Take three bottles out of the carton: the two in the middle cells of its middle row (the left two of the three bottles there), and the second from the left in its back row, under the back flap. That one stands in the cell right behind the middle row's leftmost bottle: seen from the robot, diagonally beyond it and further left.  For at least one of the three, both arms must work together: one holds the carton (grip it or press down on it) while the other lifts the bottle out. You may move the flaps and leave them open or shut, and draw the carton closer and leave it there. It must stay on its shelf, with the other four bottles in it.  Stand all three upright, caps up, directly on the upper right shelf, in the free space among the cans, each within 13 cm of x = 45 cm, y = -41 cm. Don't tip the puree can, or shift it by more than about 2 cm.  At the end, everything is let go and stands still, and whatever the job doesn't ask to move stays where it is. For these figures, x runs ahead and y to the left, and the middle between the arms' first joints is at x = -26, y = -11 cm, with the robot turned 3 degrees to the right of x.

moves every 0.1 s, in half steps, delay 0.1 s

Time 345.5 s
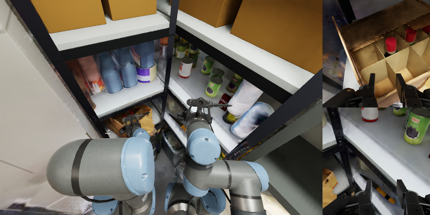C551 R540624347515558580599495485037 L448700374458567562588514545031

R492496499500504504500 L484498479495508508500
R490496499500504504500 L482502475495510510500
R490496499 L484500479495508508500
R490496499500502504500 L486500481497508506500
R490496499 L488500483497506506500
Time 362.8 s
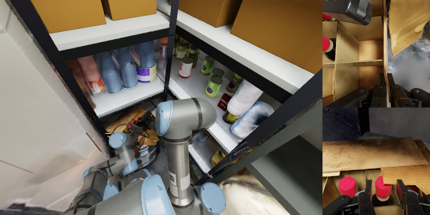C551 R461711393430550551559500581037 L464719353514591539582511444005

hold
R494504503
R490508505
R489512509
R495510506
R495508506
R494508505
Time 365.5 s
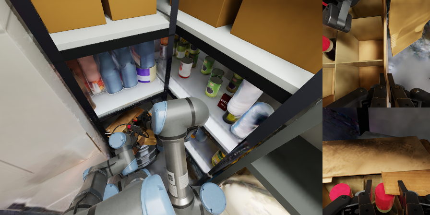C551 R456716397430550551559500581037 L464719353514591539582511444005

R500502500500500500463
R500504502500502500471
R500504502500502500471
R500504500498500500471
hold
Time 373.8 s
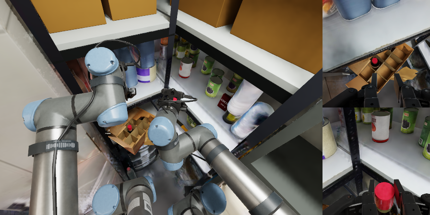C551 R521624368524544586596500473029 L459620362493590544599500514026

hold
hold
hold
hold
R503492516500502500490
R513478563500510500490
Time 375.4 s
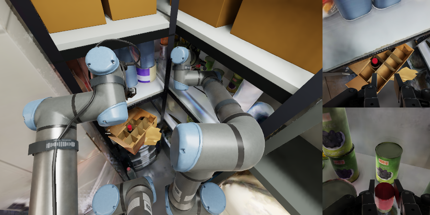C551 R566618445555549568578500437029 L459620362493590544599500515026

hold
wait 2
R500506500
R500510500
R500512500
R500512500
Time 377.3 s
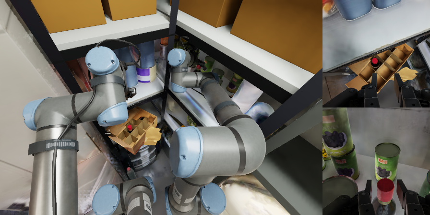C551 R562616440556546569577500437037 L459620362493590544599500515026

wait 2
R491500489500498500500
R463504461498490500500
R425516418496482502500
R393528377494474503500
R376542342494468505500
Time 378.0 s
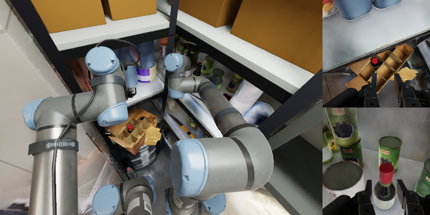C551 R554617431551547572582499442037 L459620362493590544599500515026

R374558316494462503500
R381574304494460505500
R396588300494462503500
R414592313494464503500
R436590335494468503500
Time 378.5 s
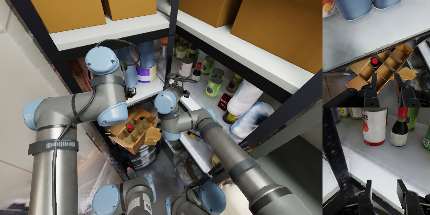C551 R527633389528552581595500468037 L459620362493590544599500515026

R455574373494474503500
R475550420496484502500
R489522465498494500500
R497506490
hold
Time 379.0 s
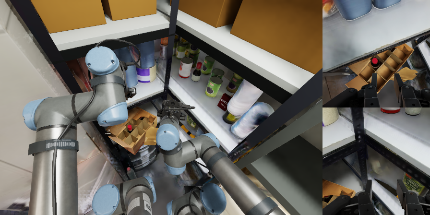C551 R520645367515555582598500482037 L459620362493590544599500515026

hold
hold
R492504505500496500500
R475516518498492500500
R451534536498482500500
R426554553496474500500
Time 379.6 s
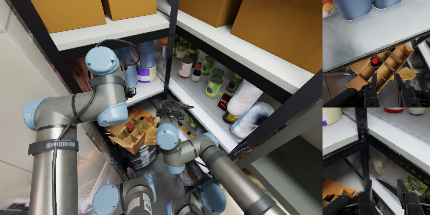C551 R517647369512555583599500485037 L459620362493590544599500515026

R405568562496466500500
R389586566494460501500
R377598565496454500500
R370612557496448502500
R370620547498446502500
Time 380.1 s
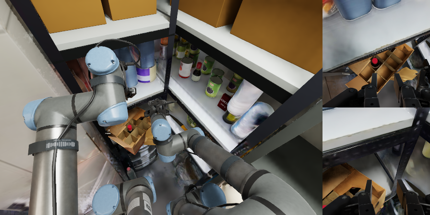C551 R493664383487558581599501515037 L459620362493590544599500515026

R372626531500446502500
R379626514504446502500
R387626496506448503500
R400618481508450503500
R417608471508454503500
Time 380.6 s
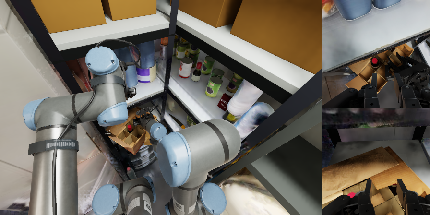C551 R463695387451555568582502558037 L459620362493590544599500515026

R431592464508460503500
R447576462506466503500
R463556469504476504500
R478534478504484502500
R493516493502494502500
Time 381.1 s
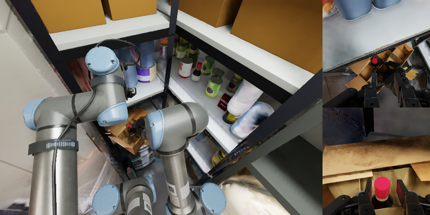C551 R452710380435551556566500576037 L459620362493590544599500515026

R500504498
hold
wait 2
R494508505
R489514511
R483518515
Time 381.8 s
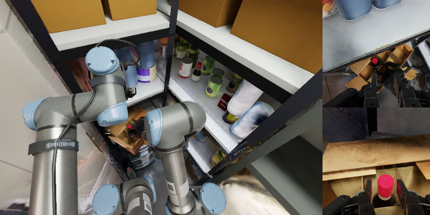C551 R451712380434550556564500577037 L459620362493590544599500515026

R483518515
R485516515
R485514513
R487512511
R487512509
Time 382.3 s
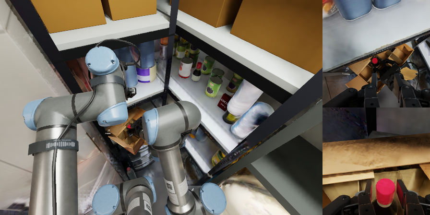C551 R448715383434550556564500577037 L459620362493590544599500515026

R492508505500500500463
R496504502500500500463
R500502500500500500463
R500500500500500500471
R498500500500500500471
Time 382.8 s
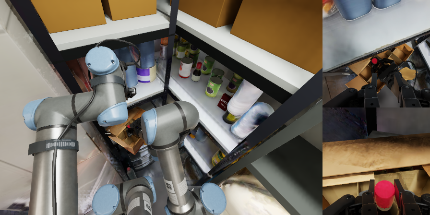C551 R446717384434550556564500577029 L459620362493590544599500515026

R498500500500500500471
R498484500
R498466498
R498440498
R498428498
R500416498
R502410496502500502490
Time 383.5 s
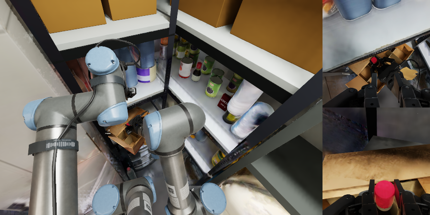C551 R446707384434550556564500577029 L459620362493590544599500515026

R506406495502502502490
R508408495502506504490
R514408495500514502490
R515410491500518502490
R534414479500518502490
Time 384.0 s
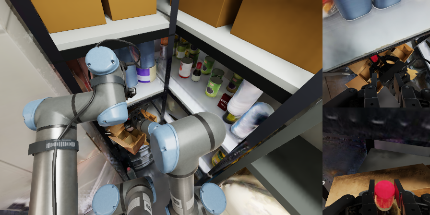C551 R448687383436549559568501573029 L459620362493590544599500515026

R552420469502514502490
R565424460502514500490
R565422462502514500490
R573424466500522500490
R580422471500526502490
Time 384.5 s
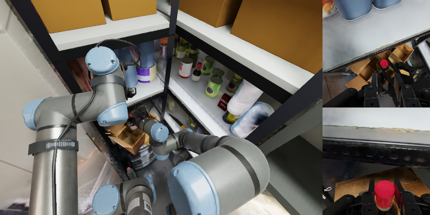C551 R460669376444548567577501564029 L459620362493590544599500515026

R587426480502534500490
R589428486502538500490
R592434492504544500490
R589432490504544502490
R589434490504542502490
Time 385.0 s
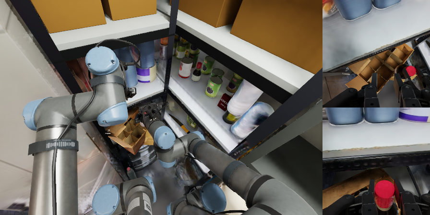C551 R480654372465547581592500540029 L459620362493590544599500515026

R588432490502542500490
R589432490502542500490
R588430490502542500490
R589430490504542502490
R589430490504542500490
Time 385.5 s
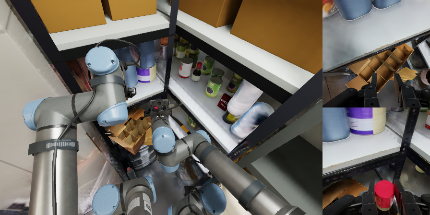C551 R500639370494546589600499507029 L459620362493590544599500515026

R589434490504542500490
R589432490502542500490
R572444492502534502490
R556456493502528502490
R528478496502514500490
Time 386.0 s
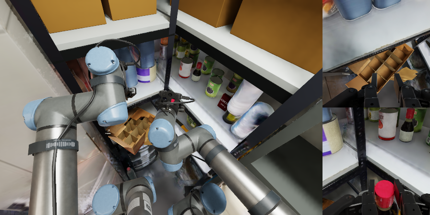C551 R520625368523544587597500475029 L459620362493590544599500515026

R512488497502506500490
hold
hold
hold
hold
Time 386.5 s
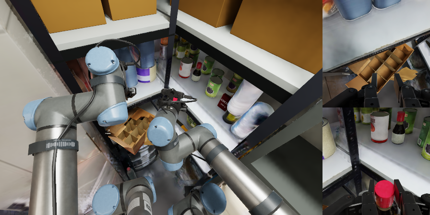C551 R521623368525544586596500472029 L459620362493590544599500515026

R508494517500504500490
R525482562498514500490
R557468626496528502490
R594464681494540503490
R633472713494548503490
R665486719494550503490
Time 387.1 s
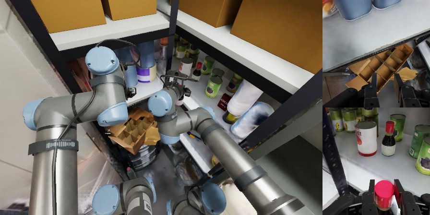C551 R533618391540546579589500455029 L459620362493590544599500515026

R680500697494548505490
R666510654496538504490
R617512598498526502490
R556510543498512500490
R515502511
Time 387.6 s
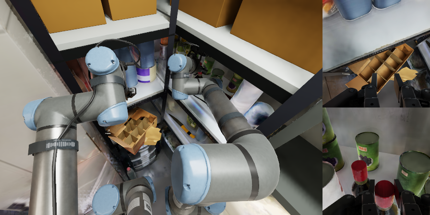C551 R566619427560550563572500431029 L459620362493590544599500515026

hold
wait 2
R500502500
R500506500
R500508500
R500512500
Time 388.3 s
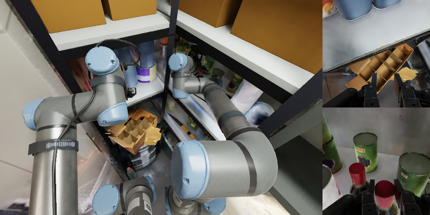C551 R567619428561550562572500430029 L459620362493590544599500515026

R500510500500500500514
R500506500500500500509
R500502500500500500509
R500504500500500500505
hold
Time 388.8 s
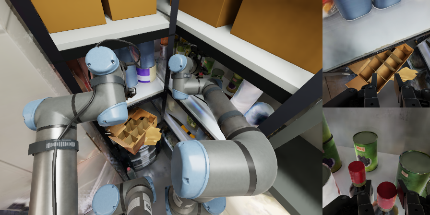C551 R567620427561550562572500430038 L459620362493590544599500515026

hold
R489492491502500498500
R478480480504500496500
R469470471506500495500
R471468468506500495500
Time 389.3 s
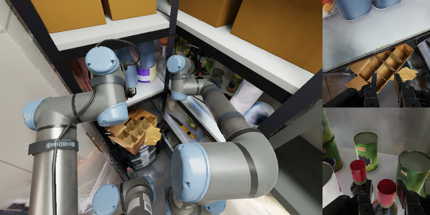C551 R565619425562548563572500430038 L459620362493590544599500515026

R482482479
R491492491
hold
hold
R487504489500496500500
R454516460498486502500
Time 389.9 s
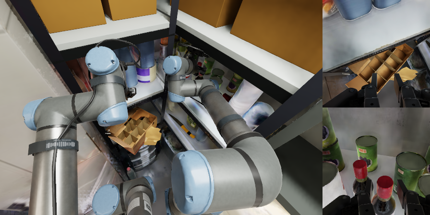C551 R562616422562546564572500430038 L459620362493590544599500515026

R409534418496470502500
R375554374492458505500
R358574342492450505500
R360588323492446505500
R372598320492446505500
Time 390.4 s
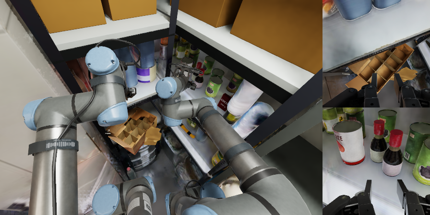C551 R539627398542550576588499452038 L459620362493590544599500515026

R395596334492450503500
R422584364494460503500
R452556412498474502500
R478526460500488502500
R495506490
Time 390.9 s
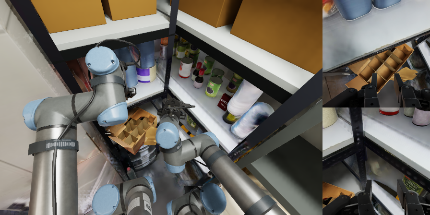C551 R520645368515554583598500482038 L459620362493590544599500515026

hold
hold
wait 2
R494502505
R477512518498494500500
R451528536496484500500
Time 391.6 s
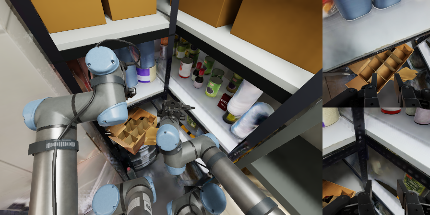C551 R519645368514554583599500483038 L459620362493590544599500515026

R424544555496474500500
R406560568496468500500
R388574576496462500500
R376590575496456502500
R367602570498452502500
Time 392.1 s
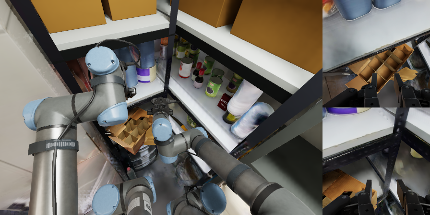C551 R500658381495557582600500506038 L459620362493590544599500515026

R365616562500450502500
R368622548502448502500
R372628531502448502500
R383626514504450502500
R396624501506454501500
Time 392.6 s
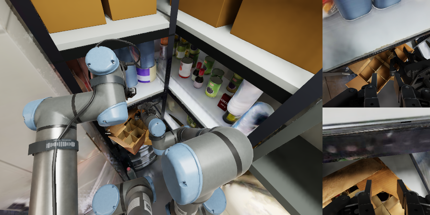C551 R470684392462556574590502544038 L459620362493590544599500515026

R410614486508458503500
R426602476508462503500
R441584473506468503500
R458564476504476502500
R475538484502486502500
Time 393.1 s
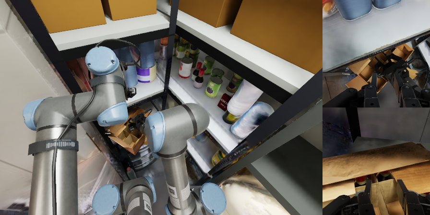C551 R452708389440551562572500569038 L459620362493590544599500515026

R489518493502494500500
R496506498
hold
hold
hold
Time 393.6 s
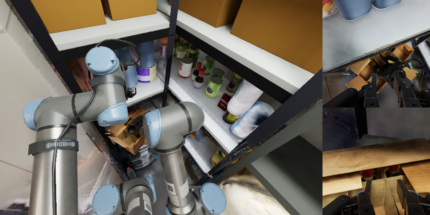C551 R450711387438550560569500572038 L459620362493590544599500515026

R491502507
R483504514
R475506518
R475506518
R475498516502502502500
R475490514505504506500
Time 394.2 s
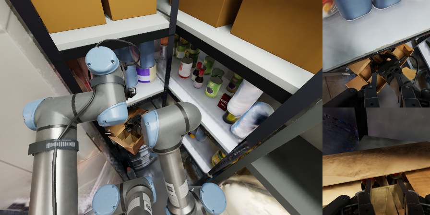C551 R446712391438550560569500572038 L459620362493590544599500515026

R477488512505504506500
R471472509509508509500
R464456505513512513500
R454442502517518517500
R452440500519520516500
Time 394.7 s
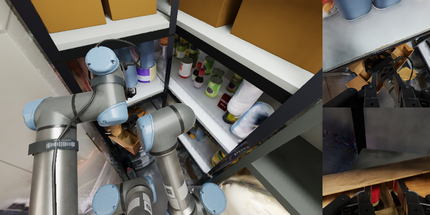C551 R439705393438541567574500568038 L459620362493590544599500515026

R456446498517518515500
R462452497515516513500
R478474500506508505500
R490490501
R500502502
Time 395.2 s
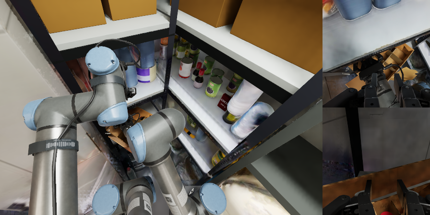C551 R431695393444528578581500559038 L459620362493590544599500515026

hold
hold
R510518495494496495500
R530562479480484480500
R553598457467472471500
R552588451468472475500
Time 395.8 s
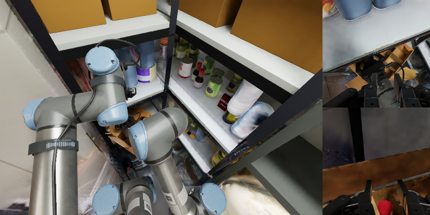C551 R434702390442538572577499563038 L459620362493590544599500515026

R529544469481484488500
R507510491494496497500
hold
hold
hold
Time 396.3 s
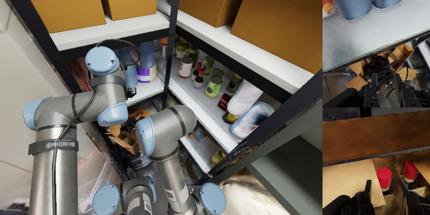C551 R439711386439550561571500570038 L459620362493590544599500515026

hold
R493504507
R487508515
R482514520
R482516520
R481516518
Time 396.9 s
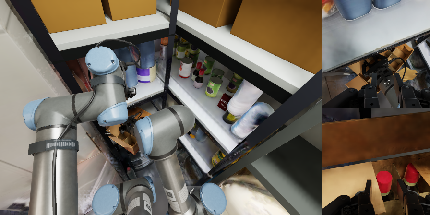C551 R437712388439550561571500570038 L459620362493590544599500515026

R483516517
R483518515498500498500
R483518515
R485516513496500496500
R489514513496500496500
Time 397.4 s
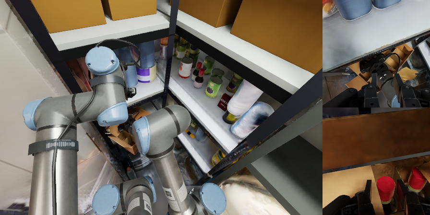C551 R433715392439551561571500570038 L459620362493590544599500515026

R491512511495500494500
R491508511
R495506506498500496462
R496504502498500498462
R500504500498500498462
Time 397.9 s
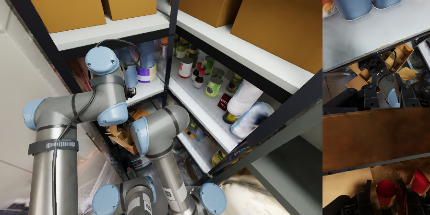C551 R431717394441554560571500570033 L459620362493590544599500515026

R498500500500500500471
R500500500500500500471
R500500500500500500471
R504492498503502506490
R508484495507504511490
R511478493509504515490
R513478491509504515490
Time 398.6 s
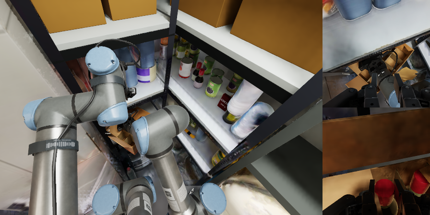C551 R431715394440550562572501570029 L459620362493590544599500515026

R513468491509504515490
R515460491510506517490
R513440493507506513490
R512424495505504510490
R510412497505504508490
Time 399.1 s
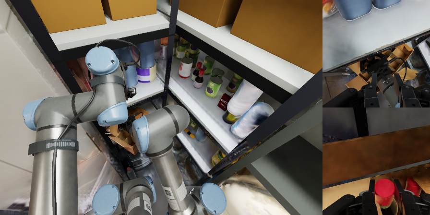C551 R434706392437539567574505567029 L459620362493590544599500515026

R510414495503504508490
R517420490505506514490
R525426486507508515490
R534438481510510519490
R538440479510510521490
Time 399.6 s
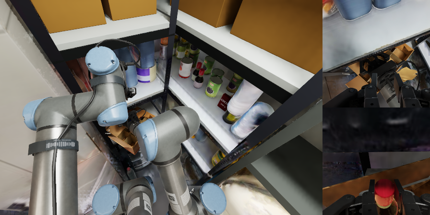C551 R438688389437530571576509564029 L459620362493590544599500515026

R548448472507504513490
R557448465505498506490
R565450460502494496490
R565452458502494496490
R569450460499496494490
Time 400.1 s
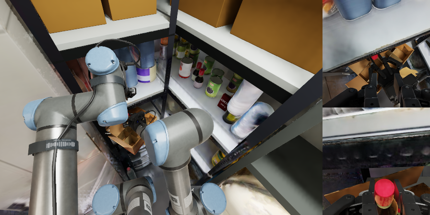C551 R450676382436524573576512564029 L459620362493590544599500515026

R571448462
R582440471497512494490
R586436477495524494490
R593430484493538493490
R591430486494540495490
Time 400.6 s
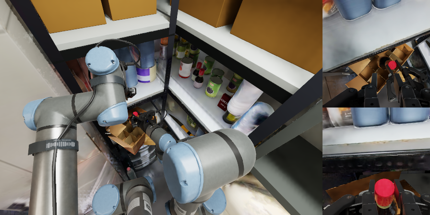C551 R467664375443528577582509557029 L459620362493590544599500515026

R589432488494542495490
R589432488494542495490
R589432488494542495490
R589430488494542495490
R589430488494542495490
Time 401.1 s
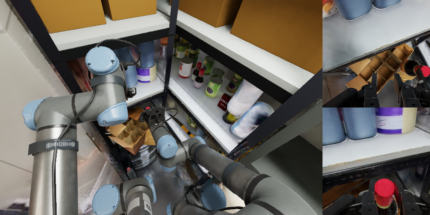C551 R488649372472535589596508527029 L459620362493590544599500515026

R587430488494542495490
R589430488494542495490
R589432486494542495490
R589432486494542495490
R587432486494542495490
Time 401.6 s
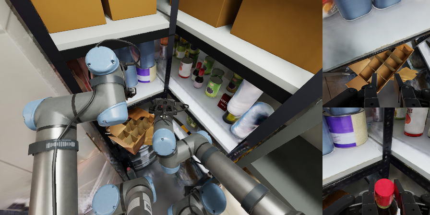C551 R508633369505541591600503493029 L459620362493590544599500515026

R571444490494534497490
R555456491496526496490
R528478496498512498490
R512490499
hold
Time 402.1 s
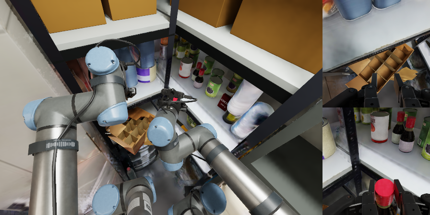C551 R521623367525544586596500472028 L459620362493590544599500515026

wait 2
R502492528498502500490
R515478599494508501490
R543466693490514503490
R587470766488520503490
R570482687492514503490
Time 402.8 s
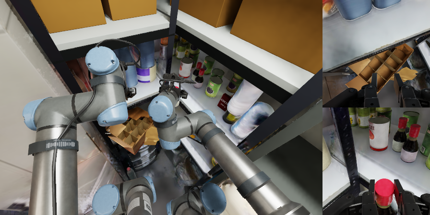C551 R526619389529548583594500467028 L459620362493590544599500515026

R596494684492512503490
R611504673492510505490
R626506678492512505490
R561510581496506502490
R516504519
